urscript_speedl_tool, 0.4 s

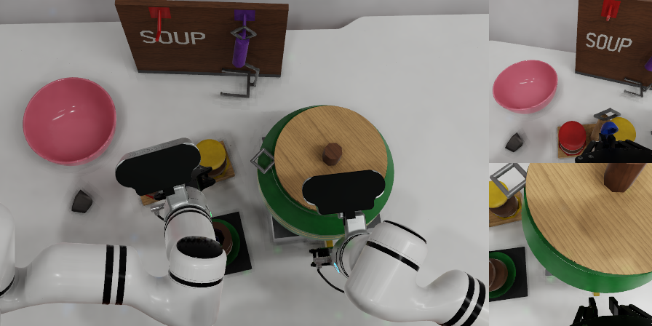R 135 964 175, -2 98 21, 99 0 12, 23. L -95 924 293, -13 79 60, 96 -4 27, 7. Camera 1040, 0 95 31, 100 0 0

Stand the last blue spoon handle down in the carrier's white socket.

speedl(in_tool([0.000, 0.001, 0.000, 0.00, 0.00, 0.00]), a=5) # right
rq_move(157) # right
speedl(in_tool([-0.016, 0.000, 0.016, -0.02, 0.11, 0.16]), a=5) # left
rq_move(255) # left
